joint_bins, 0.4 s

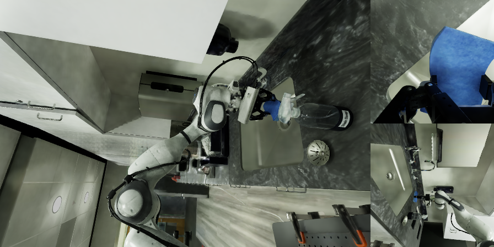R joints 24 30 -33 -114 25 137 -60, 605 -74 84, 0 3 -100, -57 82 3, 55. Camera 130 -600 555, 54 83 -14, 2 -18 -98

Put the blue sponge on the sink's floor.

144 131 128 124 131 135 173 42
